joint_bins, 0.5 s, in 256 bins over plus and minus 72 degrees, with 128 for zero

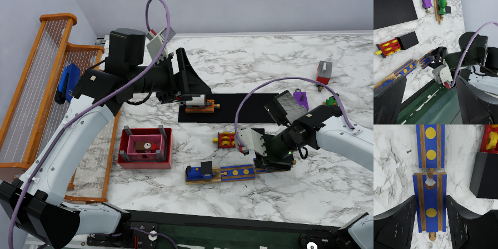R joints 36 82 54 -45 -24 -59, 203 -103 71, -5 49 -87, 99 14 2, 44. L joints -21 76 81 -42 32 -35, 284 82 293, 44 -73 -52, -24 -65 72, 70. Camera -128 5 865, 49 14 -86, 8 -99 -12

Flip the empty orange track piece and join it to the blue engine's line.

128 128 127 129 128 128 0 128 128 128 128 128 128 211
